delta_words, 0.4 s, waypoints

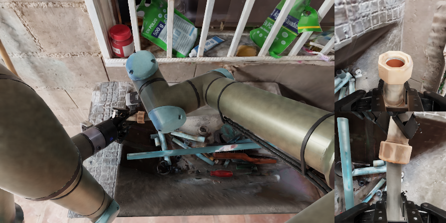R -9 650 390, 14 98 16, -11 -14 98, 23. L -121 656 385, 51 47 73, 4 -85 52, 33. Camera 892, 1 85 53, 100 -2 0

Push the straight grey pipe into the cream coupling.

R left 12 down 2 near 1 close 23 L right 0 close 32
